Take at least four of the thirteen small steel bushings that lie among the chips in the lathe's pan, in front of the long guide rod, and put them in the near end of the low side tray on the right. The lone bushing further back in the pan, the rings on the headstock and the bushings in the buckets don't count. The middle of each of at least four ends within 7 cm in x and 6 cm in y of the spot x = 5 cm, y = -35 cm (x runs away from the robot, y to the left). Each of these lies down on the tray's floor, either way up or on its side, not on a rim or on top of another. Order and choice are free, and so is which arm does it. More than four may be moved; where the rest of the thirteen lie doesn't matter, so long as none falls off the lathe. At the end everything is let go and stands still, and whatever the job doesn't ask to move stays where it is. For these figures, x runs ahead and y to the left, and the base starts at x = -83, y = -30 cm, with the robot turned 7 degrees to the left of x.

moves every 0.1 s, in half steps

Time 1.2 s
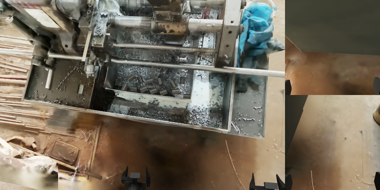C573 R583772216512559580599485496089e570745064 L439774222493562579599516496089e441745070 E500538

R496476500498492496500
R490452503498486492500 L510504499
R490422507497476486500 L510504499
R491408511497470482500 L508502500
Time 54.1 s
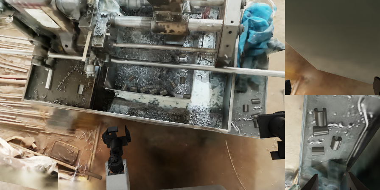C573 R565700270490595531401492491032e652649181 L412774271480561576598516512089e440745122 E500538

done
